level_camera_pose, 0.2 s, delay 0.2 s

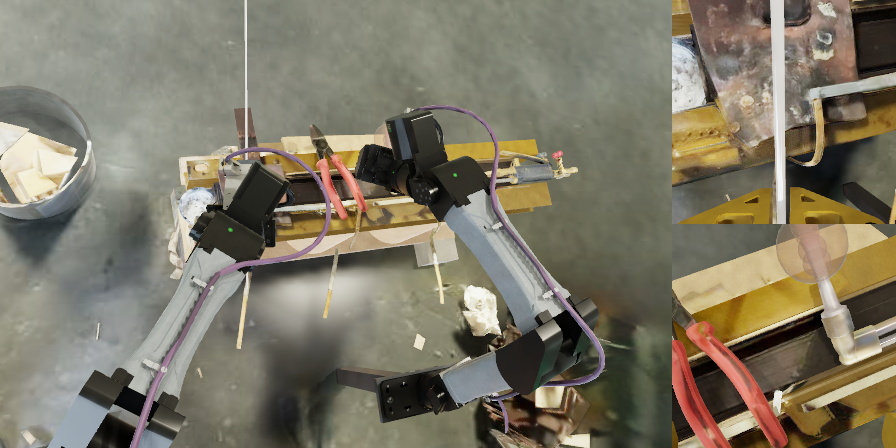R 376 824 303, 12 90 42, 98 -5 -18, 77. L 130 859 199, 23 91 35, 97 -25 1, 3. Camera 973, 31 93 22, 95 -32 0
R594706326512590542598495482077 L533715300523591535597475501003

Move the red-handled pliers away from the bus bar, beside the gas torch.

R588708324498592539599497514078 L534707305521574563587456523000
